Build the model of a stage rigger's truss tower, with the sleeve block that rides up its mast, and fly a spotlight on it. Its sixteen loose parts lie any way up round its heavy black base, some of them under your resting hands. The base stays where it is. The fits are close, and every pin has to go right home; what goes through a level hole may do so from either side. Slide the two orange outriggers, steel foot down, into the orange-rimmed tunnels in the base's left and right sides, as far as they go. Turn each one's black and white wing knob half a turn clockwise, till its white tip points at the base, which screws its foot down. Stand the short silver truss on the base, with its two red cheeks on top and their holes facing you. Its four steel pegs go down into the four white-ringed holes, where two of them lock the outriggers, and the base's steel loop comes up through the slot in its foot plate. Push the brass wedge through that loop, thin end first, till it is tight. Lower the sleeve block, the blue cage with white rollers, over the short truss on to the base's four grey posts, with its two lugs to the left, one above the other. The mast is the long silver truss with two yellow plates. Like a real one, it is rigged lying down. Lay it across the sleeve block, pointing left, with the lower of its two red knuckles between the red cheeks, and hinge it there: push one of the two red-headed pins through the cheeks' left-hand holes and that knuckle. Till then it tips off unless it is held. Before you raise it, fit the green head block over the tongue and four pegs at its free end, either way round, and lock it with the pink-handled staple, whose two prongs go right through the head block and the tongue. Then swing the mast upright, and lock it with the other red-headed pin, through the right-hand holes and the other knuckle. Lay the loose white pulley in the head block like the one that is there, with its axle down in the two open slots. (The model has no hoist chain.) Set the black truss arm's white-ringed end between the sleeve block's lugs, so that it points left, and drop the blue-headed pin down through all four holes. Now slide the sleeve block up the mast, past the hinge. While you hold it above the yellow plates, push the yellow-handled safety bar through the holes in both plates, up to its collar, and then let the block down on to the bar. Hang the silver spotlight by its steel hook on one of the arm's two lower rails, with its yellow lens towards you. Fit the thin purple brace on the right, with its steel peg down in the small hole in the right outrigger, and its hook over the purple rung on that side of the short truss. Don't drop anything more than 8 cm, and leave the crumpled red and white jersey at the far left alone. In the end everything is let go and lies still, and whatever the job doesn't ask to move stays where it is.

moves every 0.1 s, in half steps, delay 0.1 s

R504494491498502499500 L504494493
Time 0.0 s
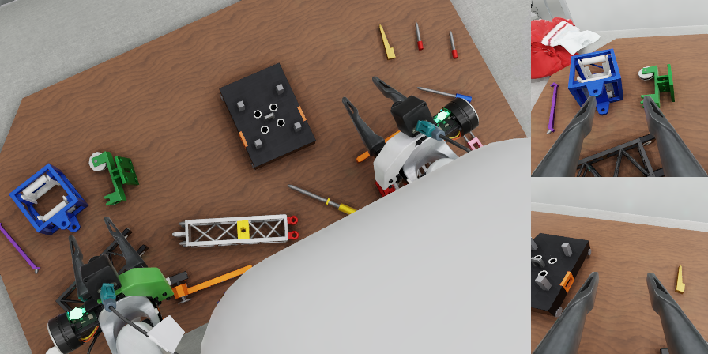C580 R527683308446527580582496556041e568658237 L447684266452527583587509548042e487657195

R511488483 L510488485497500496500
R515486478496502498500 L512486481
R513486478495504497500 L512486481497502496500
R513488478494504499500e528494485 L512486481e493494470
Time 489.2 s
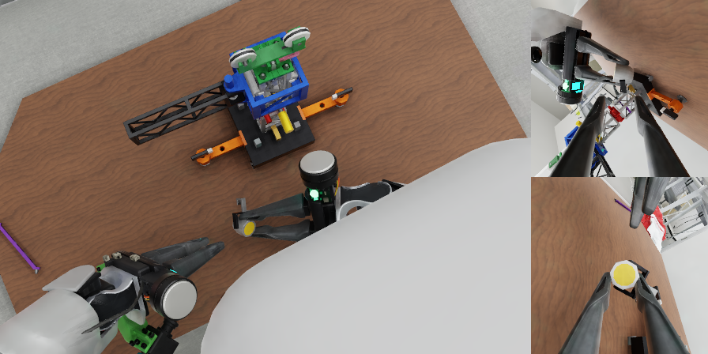C580 R492685267403523493478426564021e568656253 L484678260574553542435573522027e443620219

R492484503519504498490 L485486499481480475500
R492486503521504497490 L483486498481480475500
R492486503521504497490 L485486499483480476500
R491486505521504497490 L484486501483480476500
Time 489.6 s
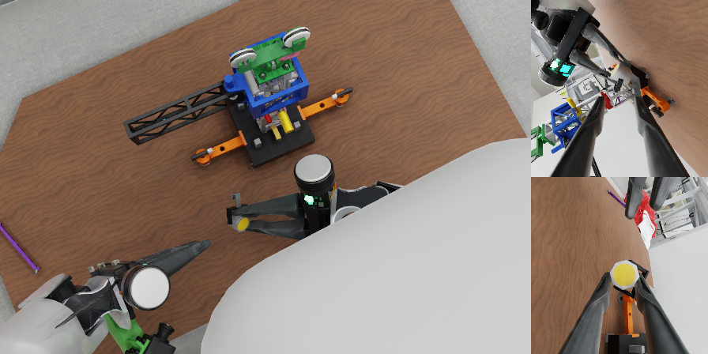C580 R491682268403525501479418553021e569656253 L481675260577545545449586502027e442621216

R491486505521504499490 L484486501481480475500
R490486506521506499490 L484486501481480475500e495510473
R488486505520506496490 L484486501483482476500e496512471
R487484503519504498490 L482488500481480475500
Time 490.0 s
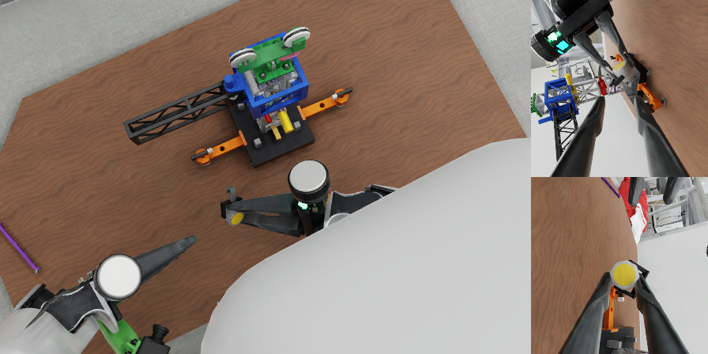C580 R489679270404527509479411540021e569656253 L478672260578537550467593483027e442621213

R489484504521504499490 L484486501481480475500
R488486505521504497490 L486486502481480475500
R486486506521504497490 L487488500480480477500
R486486506521504499490 L487488500480480477500
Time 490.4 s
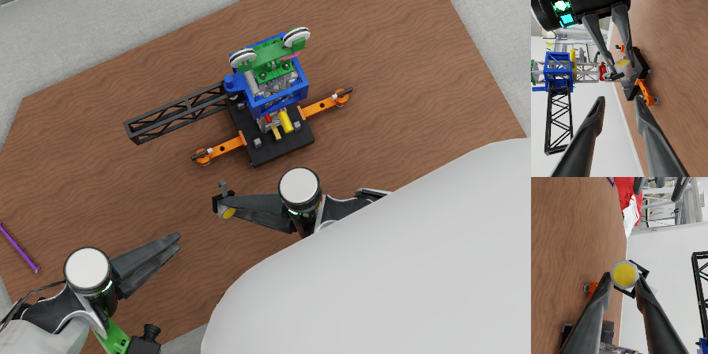C580 R487677271405527517478406527021e568656254 L475669260577530556488593466027e441622210

R488488505521504499490 L486486502481480475500
R488488505521504497490 L487486503481482475500e499506479
R486488506521504497490 L487488503481482475500e499506479
R486488506521504499490 L488488501482480473500
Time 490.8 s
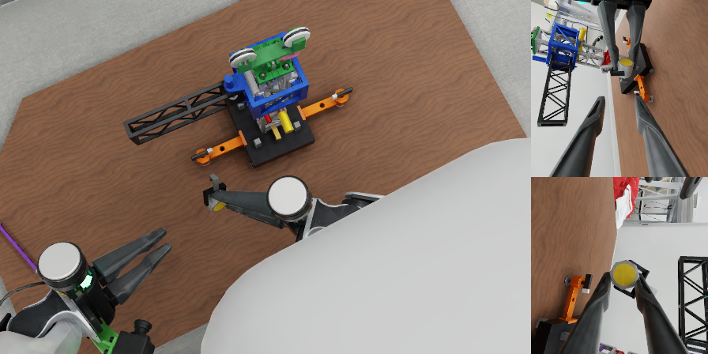C580 R485674273407526525476404513021e566656255 L473667261574525563510588453027e441622207

R488488507519504498490 L488488501481480475500
R488488507520504496490 L489488504481480475500
R488490507521506497490 L489488504483482476500
R488490507521506497490 L489490504481482475500
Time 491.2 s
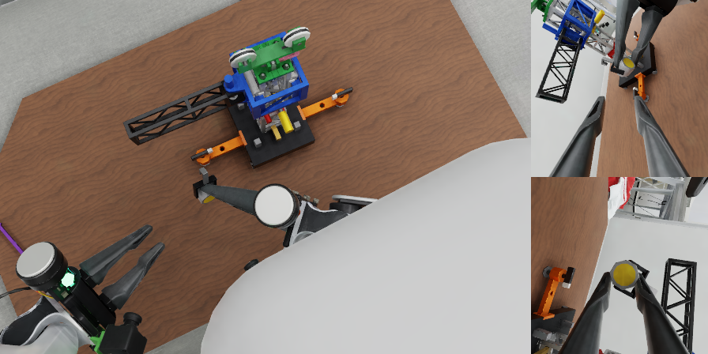C580 R482672275408524532475403499021e563655255 L470664261568521570533576445027e440622204

R487490509520504496490 L488490505481480475500
R487490509520504496490 L490490506481480475500
R487490509521504499490 L491490505481482475500
R487492509521504499490 L491490505481482475500
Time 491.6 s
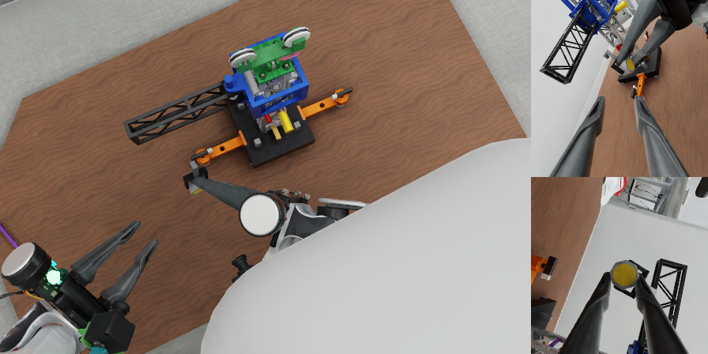C580 R480670277410520539472405485021e560655256 L468662262562519576554560441027e440621202

R487492509521504497490 L490492506483482476500
R491494505512502499490 L494494504489488486500
R491494505510502498490 L496496503488490488500
R492494507514504498490 L495494506486486482500
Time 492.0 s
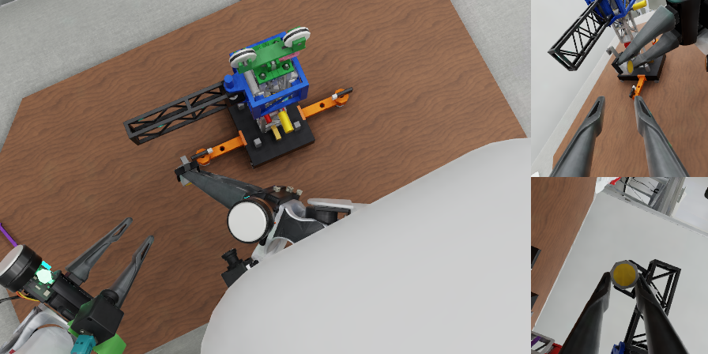C580 R478669279412517544470408475021e558654257 L467661263556519581568544442027e440620201

R492494507514502498490 L495494506489488486500
R491494505512502499490 L496496505489490486500
R491494505512502499490 L496496505489490486500
R493494505512502499490 L498496504491490487500
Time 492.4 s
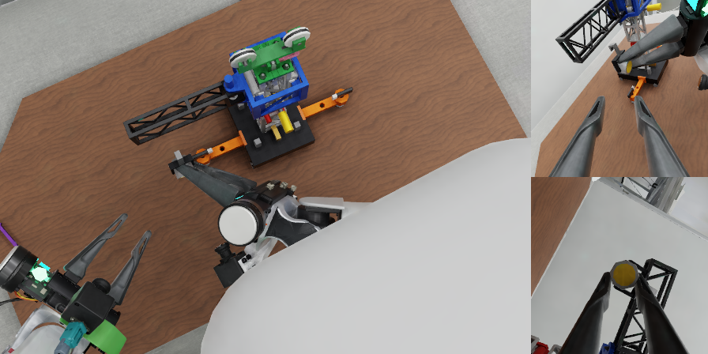C580 R476668281413513548468411467021e556654258 L466660265551520583577531445027e440620200

R495496506510502498490 L498496504492492489500
R494496504507502499490 L496498503491492491500
R494496504507502499490 L496496505493492492500
R494496504507502499490 L498496504494494490500
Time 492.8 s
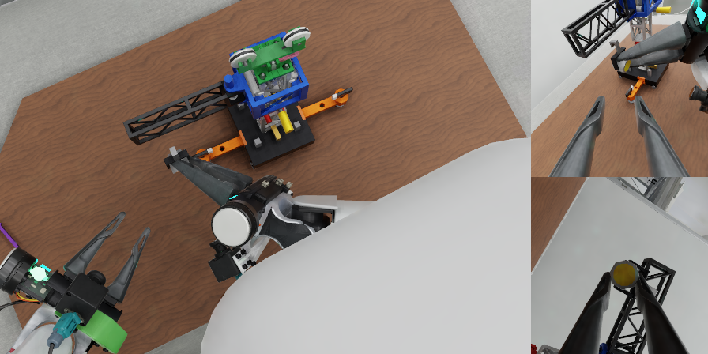C580 R475667282414511550466414462021e554653258 L466660265548522585583521448027e440619200

R495498502507500499490 L498496504495494491500
R495498502507500499490 L498496504495494493500
R496496503507502499490 L498498504493494492500
R497496501 L496498503495496496500
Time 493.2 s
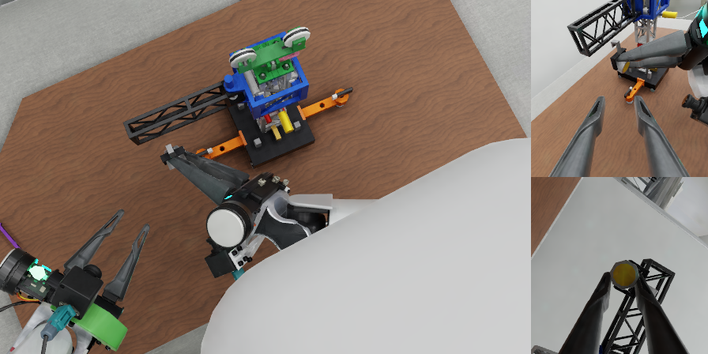C580 R475667283415509552465416458021e553653259 L466659266545523586586514451027e440619200

R497498501504500500490 L498498504497496496500
R496498503 L498496504496494494500
R495496502506500501490 L498496504495494493500
R495496502507502499490 L498498504495494493500
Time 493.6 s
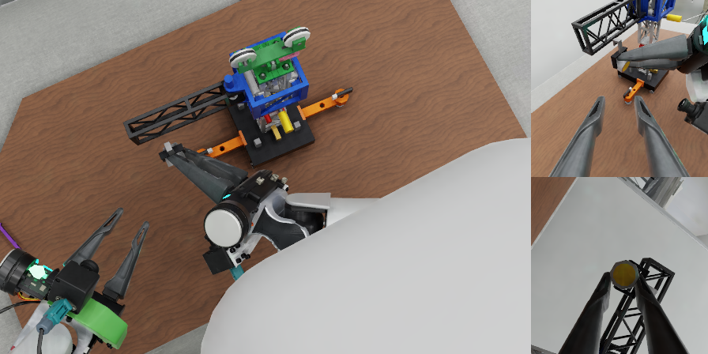C580 R474667284415508553464418455021e553653259 L465659266544524587588509453027e440619200

R495496502507502499490 L498498504495494493500
R494498504507500499490e494492513 L498498504495494493500
R495498502e494492513 L498498504495496493500
hold
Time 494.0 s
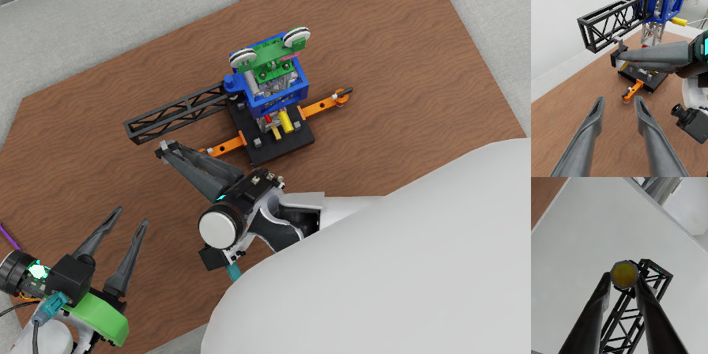C580 R473666285416506554464420452021e551652260 L465659267541525588590502457027e440619200

hold
hold
hold
R499500502500502500490
R497500505498504499490
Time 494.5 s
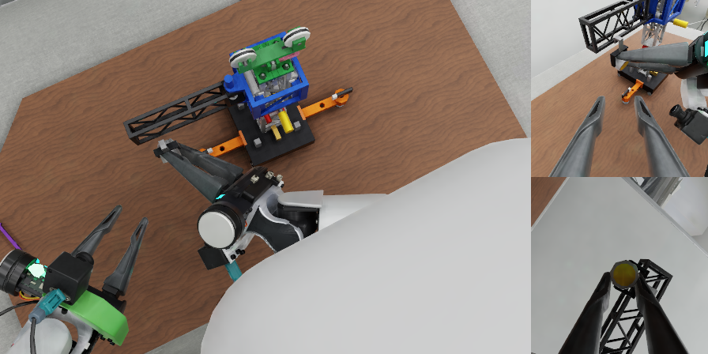C580 R473666285416506554463421451021e551652261 L465659267541525588590501457027e440619200

R497498505
R497498505498502499490
R496500505496502498490
R496500505
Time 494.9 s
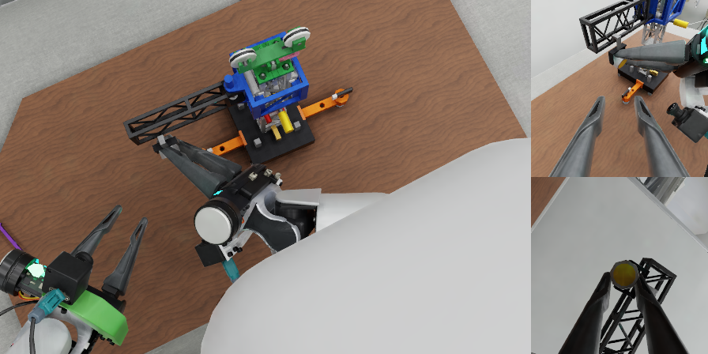C580 R473666286417507556462420453021e550651261 L465659267541525588590501457027e440619200

R496500505496502498490
R498500504
R498500504
R497500505
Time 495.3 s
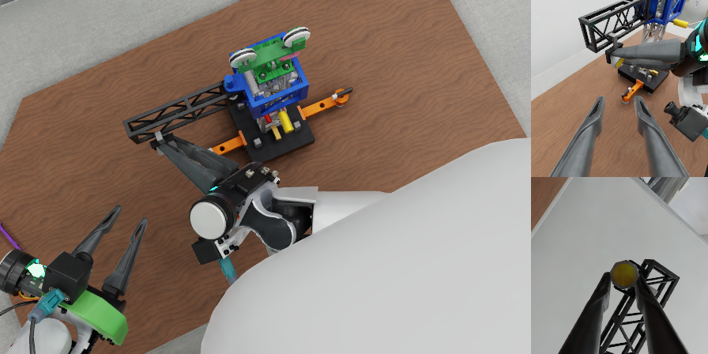C580 R472666287418509556461420455021e549651261 L465659267541525588590501457027e440619200

R497500505
R496498505
hold
hold
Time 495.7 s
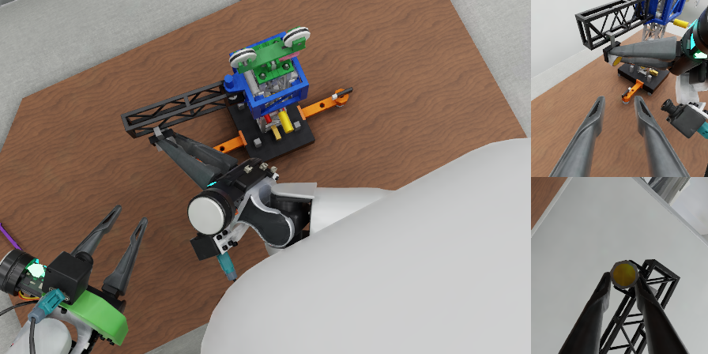C580 R472666288418509557460420455021e549651261 L465659267541525588590501457027e440619200

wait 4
R499500502499504502490
R498502504501506503490
R498502504
R498502504502506501490
